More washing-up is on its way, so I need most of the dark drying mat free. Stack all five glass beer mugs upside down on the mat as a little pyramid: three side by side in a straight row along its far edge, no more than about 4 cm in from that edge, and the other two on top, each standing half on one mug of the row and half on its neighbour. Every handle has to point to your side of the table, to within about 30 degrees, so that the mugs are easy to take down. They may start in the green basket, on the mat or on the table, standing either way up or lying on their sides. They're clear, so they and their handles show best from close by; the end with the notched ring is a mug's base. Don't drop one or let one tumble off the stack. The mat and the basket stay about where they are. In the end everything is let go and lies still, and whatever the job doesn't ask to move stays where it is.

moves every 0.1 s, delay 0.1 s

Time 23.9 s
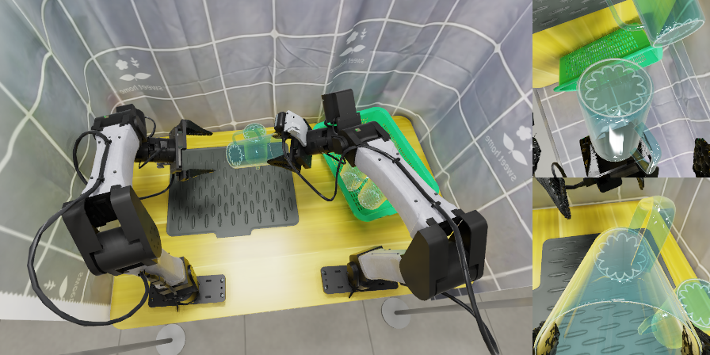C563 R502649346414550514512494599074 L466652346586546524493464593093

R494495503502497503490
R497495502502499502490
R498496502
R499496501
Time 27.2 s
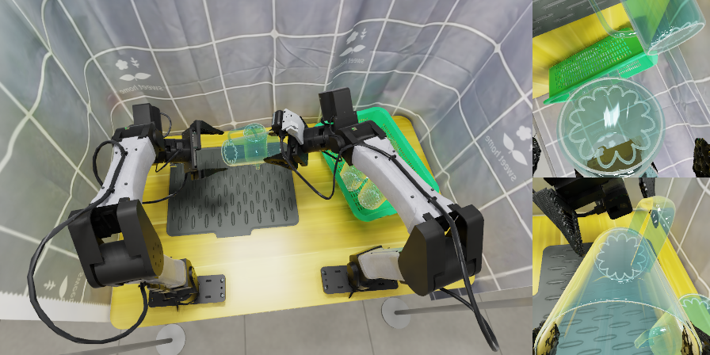C563 R500648346413547513510492599074 L474656349584546528492459591093

L513507504
L513507502501499499500
L512505502
L511505500501500499500
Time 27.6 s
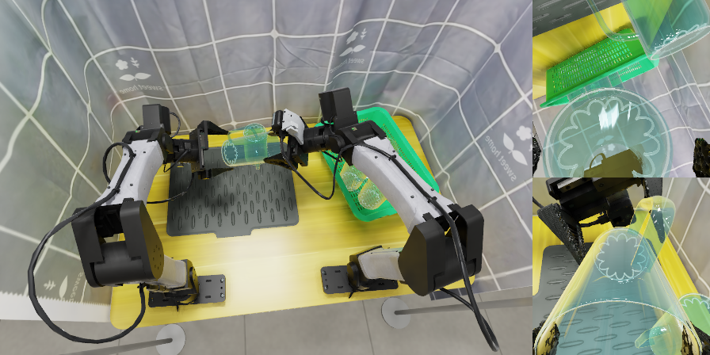C563 R500648346413547513510492599074 L477658351584546528491460591093

L511505498
L508504497
L505503497
L503500498
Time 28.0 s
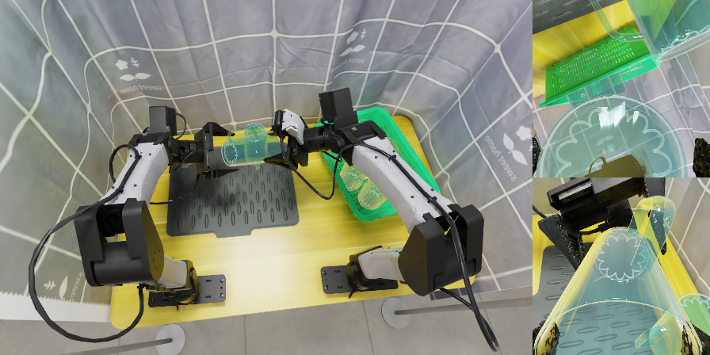C563 R500648346413547513510492599074 L480660351585546528491461592093

L502500498
L502501497
L502501497
L502501497
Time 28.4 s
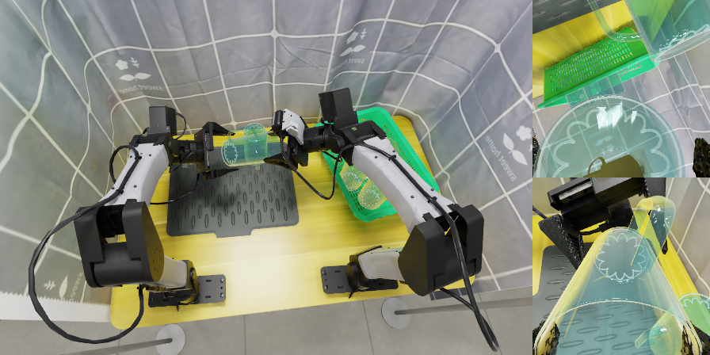C563 R500648346413547513510492599074 L480660351584545528491460591093

L502500499
hold
hold
hold
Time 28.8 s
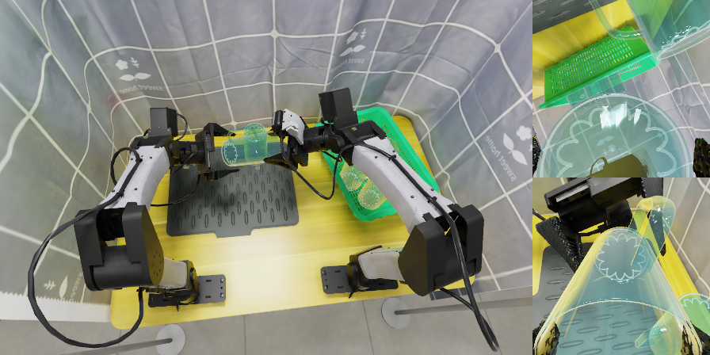C563 R500648346413547513510492599074 L480660350584545529491459591093

hold
hold
L499501499499500499467
L499501500500500499467
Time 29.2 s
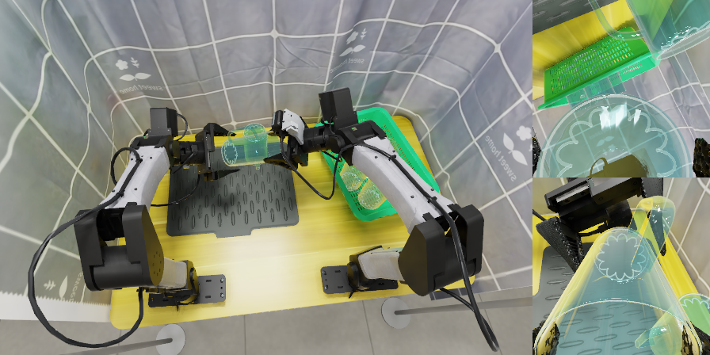C563 R500648346413547513510492599074 L480660350584545529491459591078

L499501500500500500482
L499500500500500500490
R500499500500500500521 L499500500500500500490
R501499500500500500521 L499500500500500500490
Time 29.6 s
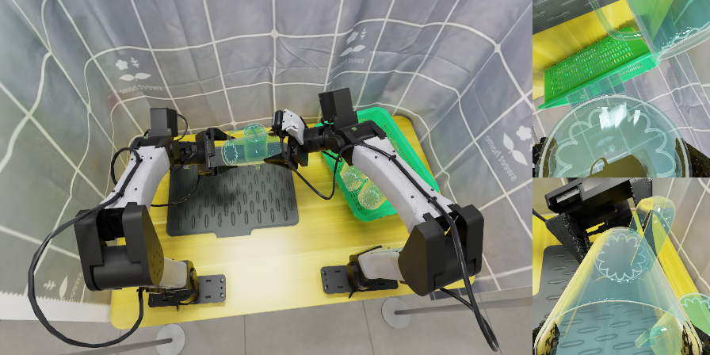C563 R500648346413547512510492599078 L480660350584545529491459591071

R501499500500500500516
R501502498
R507496492499497500500 L495499500501502499490
R515490487499495501500 L490498501503504498490
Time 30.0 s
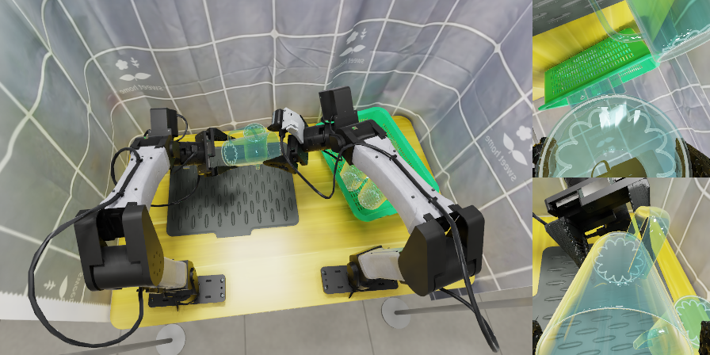C563 R500647346413547513510491599094 L480660350584546529491459591071

R528490489495501498500 L477508502510505506490
R538495492491508494500 L468517505517507513490
R552502496481522490500 L463516510531511522490
R564508499473533488500 L460513515542514531490
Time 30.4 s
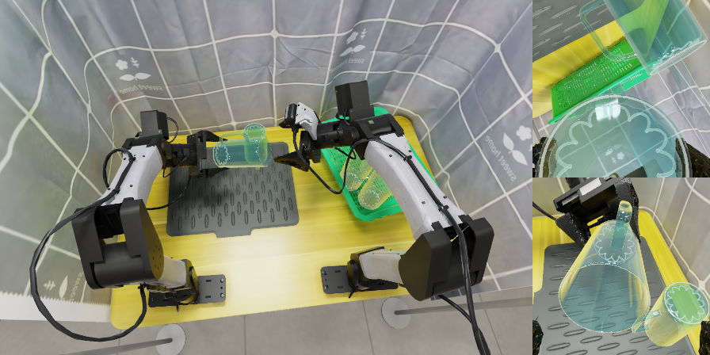C563 R508642346414548516515494599094 L473663351581549533497448585071

R572516503467544486500 L464507517548519537490
R574523504462550486500 L468503518551521540490
R572529503460553487500 L476496520554525543490
R573532503460556488500 L481491523556528544490
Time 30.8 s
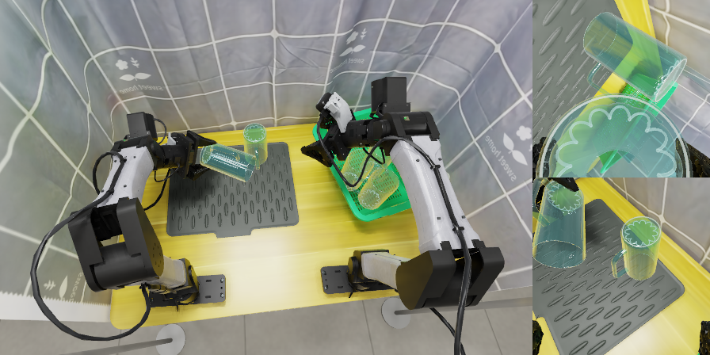C563 R532643350434566537559515579094 L462667354567559544535422552071

R574531502462558489500 L485489527555529545490
R576531502464560489500 L486489531554529545490
R577532502466562489500 L492490534553530545490
R578533502468563489500 L497488537554531545490
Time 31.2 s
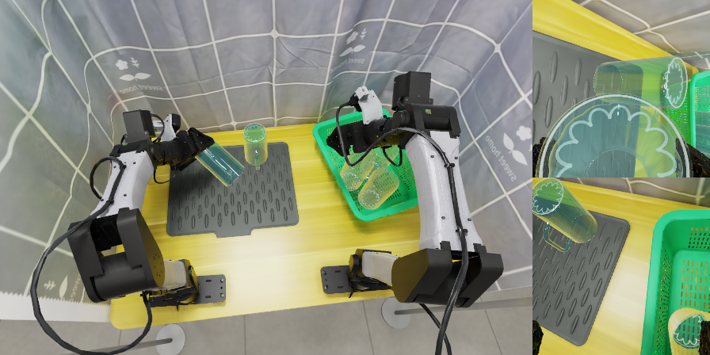C563 R550646352461581544590524537094 L458666359557562554570429507071

R579532502471563488500 L506486540555533544490
R580530503475563486500 L513485543556534543490
R570532506479555486500 L522492540549532534490
R559535509482547487500 L527502537541529527490
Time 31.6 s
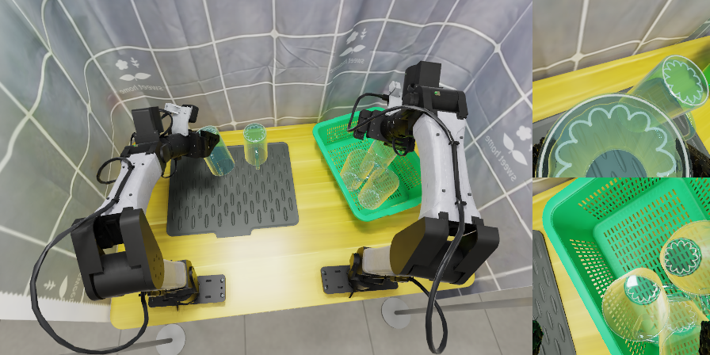C563 R572653357496593535594515469094 L462664368554554564583475451071

R543534506485532490500 L524514526526521517490
R532531503488522492500 L520518517516514511490
R523521499492513494500 L512510512511508506490
R517514499495508495500 L507502510509505503490
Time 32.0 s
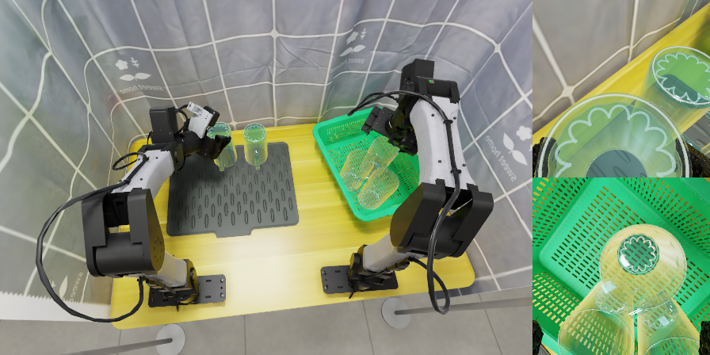C563 R580660359509597525584506447094 L468671372558553562575494435071

R514512499495505495500 L503498511508502502490
R512512499495504496500 L502497510506502501490
R511513499495504496500 L502499509505502501490
R511513499495503496500 L503499508505502501490
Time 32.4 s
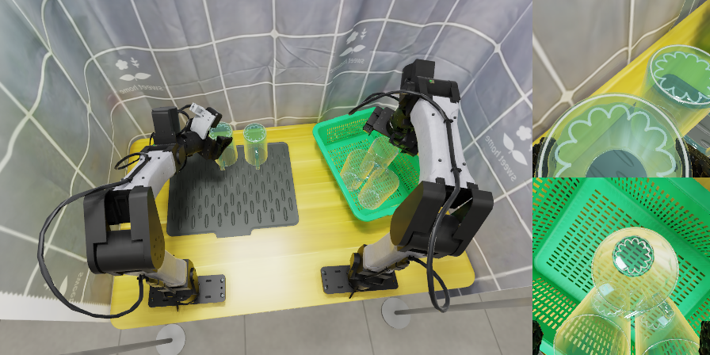C563 R581660359510597524583505445094 L468670373558551563575497434071

R509511499496503496500 L503499507504501501490
R507508499497502497500 L502497505503501500490
R503505498 L501497503
R501504498 L500498502
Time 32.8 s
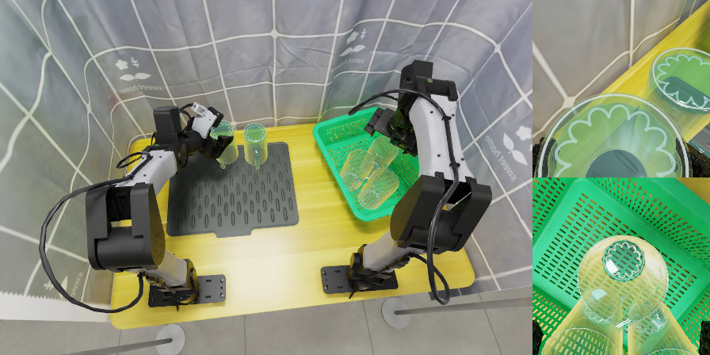C563 R583662359514597522582501443094 L469670375559550564574500433071

R500504498 L500499501
R499504498 L500498501
R499504498 L500498501
R499503498
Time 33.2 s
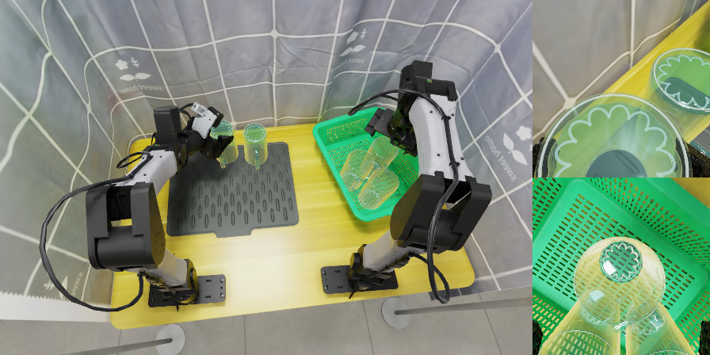C563 R584662359515597521582500442094 L469670375559550564574500433071

R499501499 L500498501
L500498501
L500498501
L500498501
L500498501
hold
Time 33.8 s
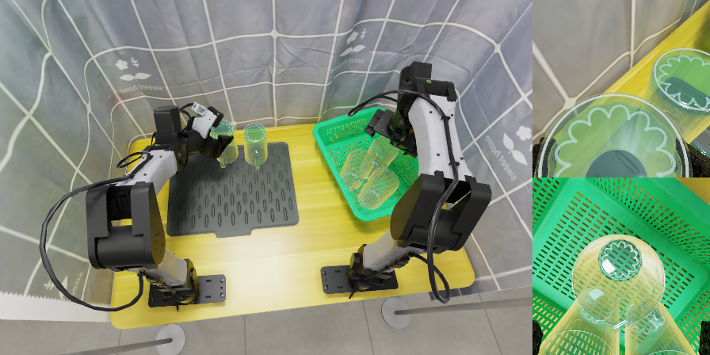C563 R583663359515597520582500442094 L469670375559550564574500433071

hold
hold
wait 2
R503511504 L504505501500499500490
R507521508500499499500 L507509503501499500490
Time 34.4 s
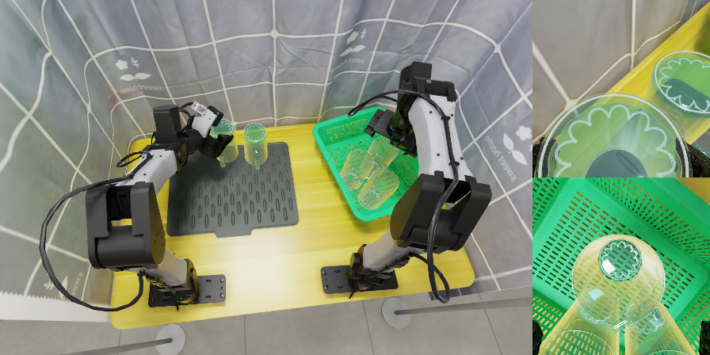C563 R584663359515597520582500442094 L469670375559549564574500433071

R507529509 L508512502
R505529511501498500500 L506514499501500499490
R504524512502498500500 L501516496
R504520512503498500500 L499519495498498500490
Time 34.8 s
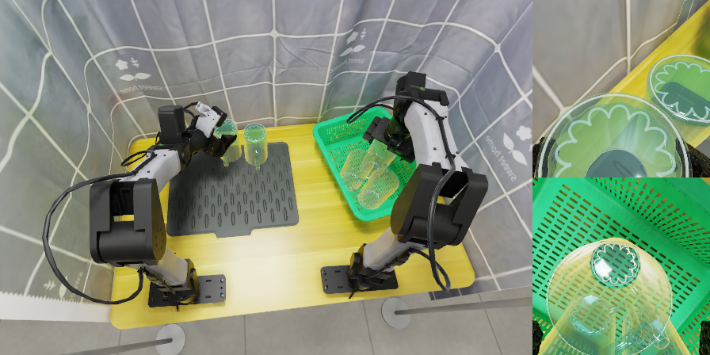C563 R585672359515597517581498441094 L471671376560548564573501431071

R502515513504497499500 L500516495
R501510513504497499500 L499512496
R501509510503497500500 L499510496
R500512507501497500500 L499509496
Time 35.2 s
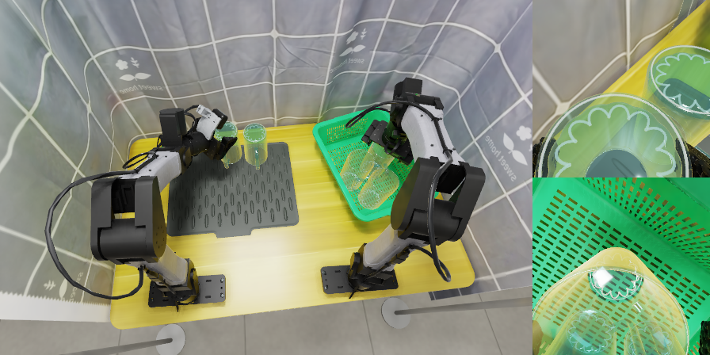C563 R586677362515597519580499440094 L471673376560548564573501431071

R499510503 L499510496
R499506502 L499510495
R499501503501497500500 L499509496
R499500503501497500500 L499505499
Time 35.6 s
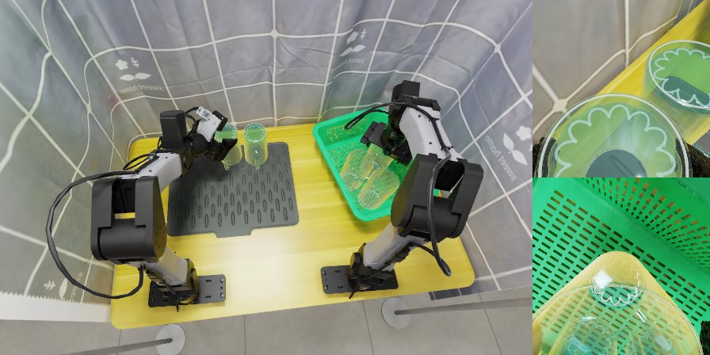C563 R586680362515597518580499440094 L471675375560548564573500431071

R499500502501497500500
R498500502
R498501501
hold
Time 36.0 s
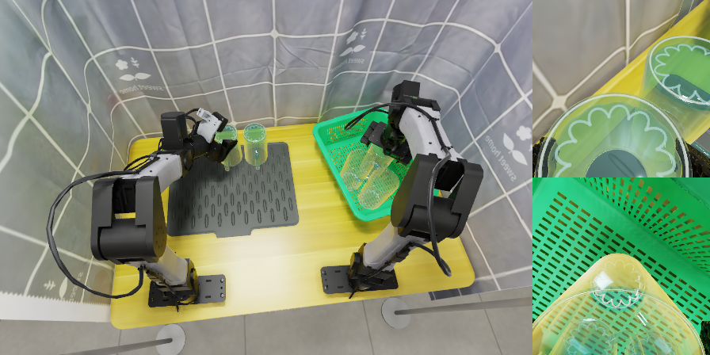C563 R586680363515597519581499442094 L471675375559549564574500432071

hold
hold
hold
R500500500500500500467 L500502499500501500519
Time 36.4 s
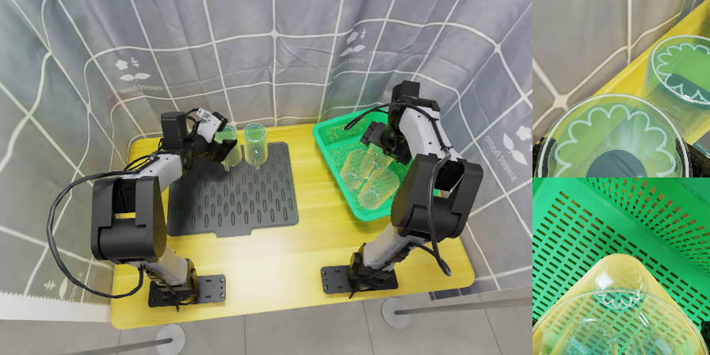C563 R586680363515597519582499443094 L471676375559549564574500432071

R500500500500500500467 L500503499500501500519
R500500500500500500482 L500503499500501500513
R500500500500500500487 L500505498
R500490499500500501487 L497503489497502500500
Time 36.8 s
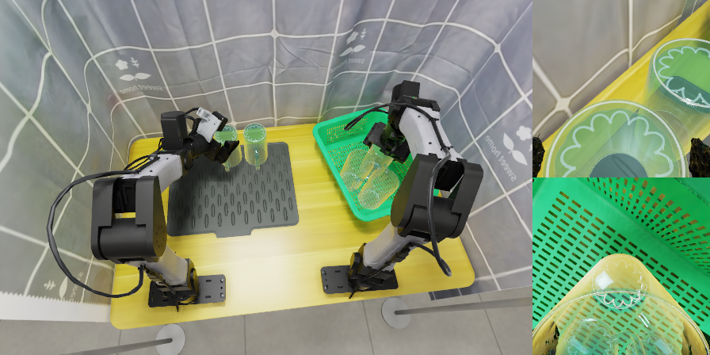C563 R586680363514597520582499443074 L471675376559548565574501433089

R500479498500499501487 L493501481496504499500
R504465513509496501490 L488497475495503499500
R508451530518494501490 L485490470495504498500
R504442543529498507490 L484476467490498489500
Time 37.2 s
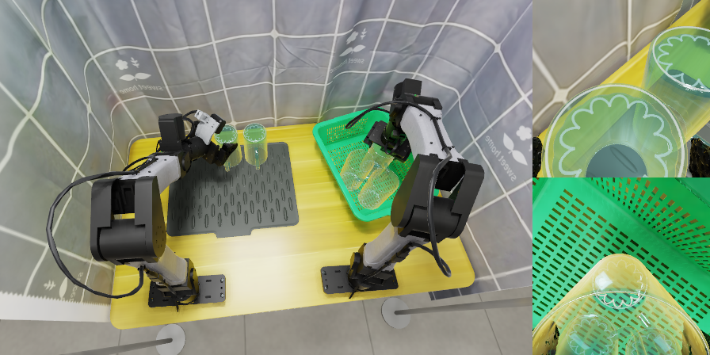C563 R586678364512597521583501444074 L469676373559549564574499432089

R497435550537502512490 L484468465485493479500
R471426549541504524490 L487458463478485466483
R449417546543506533490 L491452462473481455483
R429419532537506543490 L505450459468482449476
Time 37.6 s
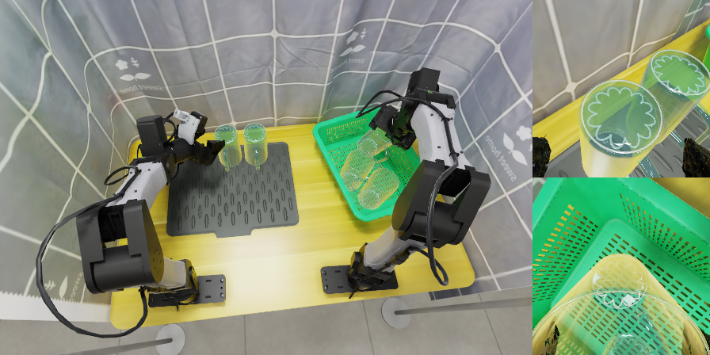C563 R582666375497588547578532446074 L462663366560542568580475445073

R418426519530506549490 L516451458466485446484
R408441501517503554490 L524457456463488445481
R407450489507501557490 L526462455461490445489
R410453478498499558490 L530465454460494446494
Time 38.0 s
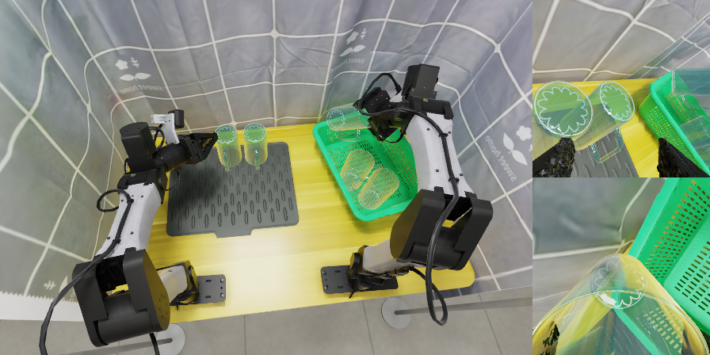C563 R558653376464570562551570450074 L466650355566528569561426472047

R412454469492498557490 L534466453460497447500
R416456459484496555490 L535470453461499450500
R419458452478494553490 L534473454461499452500
R432466450475493546490 L534479456465503459500
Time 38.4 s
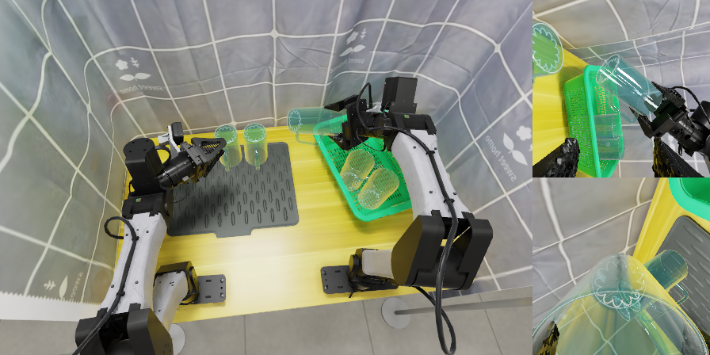C563 R533647364432554550513576436074 L478641341576516564517402504047

R443473450473493539490 L533485458470505465500
R459477460480494528490 L527493470479505477500
R470478470487494520490 L521498480486505486500
R481478482495496513490 L510497493493501493500
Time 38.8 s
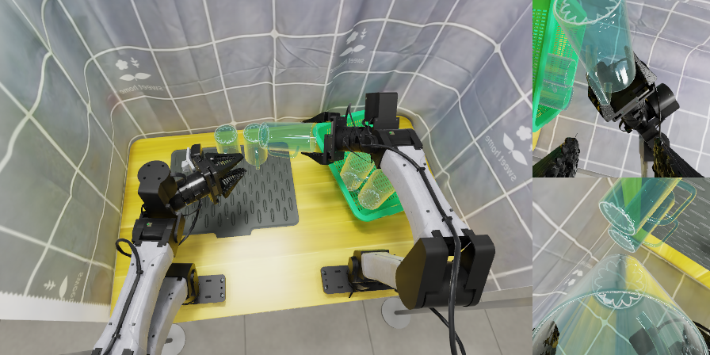C563 R520647351417545534497557418074 L489639329585508552491405528047

R488478490500496510490 L502497499497498496500
R492479493503497507490 L498498501499497498500
R493479494504497506490 L497499501500497500500
R494480494504497506490 L497499501
